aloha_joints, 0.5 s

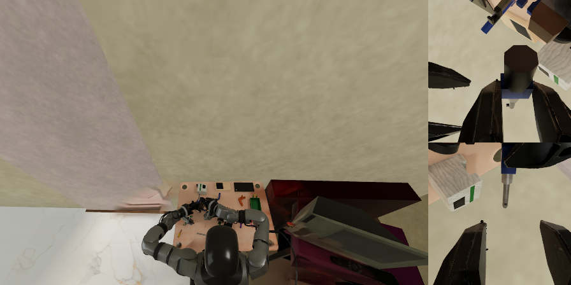R joints -81 -29 83 -8 -50 20 37, 331 97 155, 60 59 -54, -20 76 62, 40. L joints -51 82 -80 -1 66 4 30, 318 140 107, 61 -71 -35, 38 65 -66, 21. Camera -55 50 1145, 64 0 -77, 2 -100 2
[-0.886, 1.430, -1.390, -0.019, 1.156, 0.062, 0.529, 0.27, -1.411, -0.513, 1.456, -0.143, -0.879, 0.350, 0.642, 0.50]

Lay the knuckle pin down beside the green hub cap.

[-0.880, 1.434, -1.371, -0.033, 1.142, 0.073, 0.525, 0.00, -1.411, -0.513, 1.456, -0.143, -0.879, 0.350, 0.642, 0.51]
